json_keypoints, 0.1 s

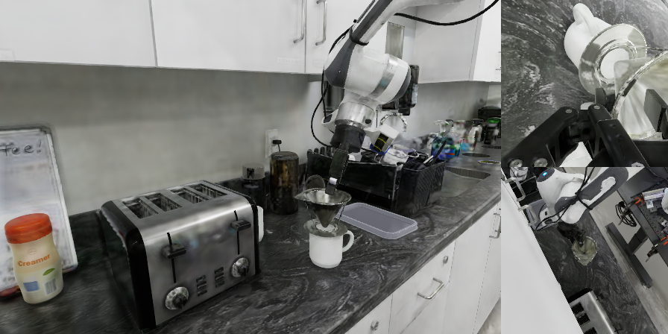R 552 -35 167, -3 50 -87, -50 75 44, 40. Camera 173 513 390, 76 -60 -24, -63 -78 -3
{"arm": {"points": [555.4, -94.3, 271.4, 567.2, -57.4, 153.9, 537.1, -12.3, 180.6]}}

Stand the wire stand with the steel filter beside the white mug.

{"arm": {"points": [558.5, -88.7, 261.0, 573.3, -54.7, 142.9, 542.9, -8.7, 167.8]}}
